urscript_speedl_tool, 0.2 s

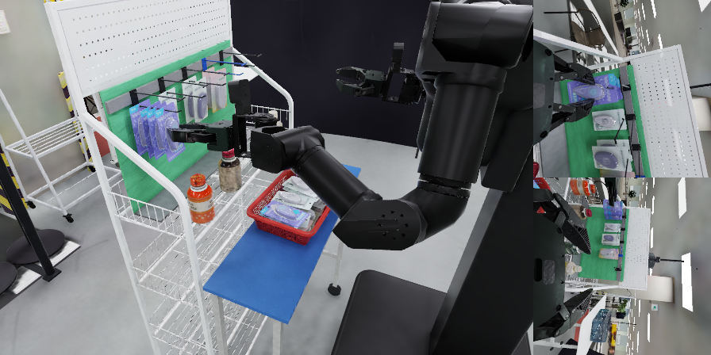R 205 340 1123, -96 -7 28, 29 -9 95, 89. L -226 376 805, -91 10 40, 42 17 89, 33. Camera 618, 0 54 84, 100 0 0

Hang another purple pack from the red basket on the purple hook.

speedl(in_tool([0.000, 0.000, 0.000, 0.00, 0.00, 0.00]), a=5) # right
rq_move(0) # right
speedl(in_tool([-0.002, -0.002, 0.029, 0.00, 0.00, 0.00]), a=5) # left
rq_move(203) # left
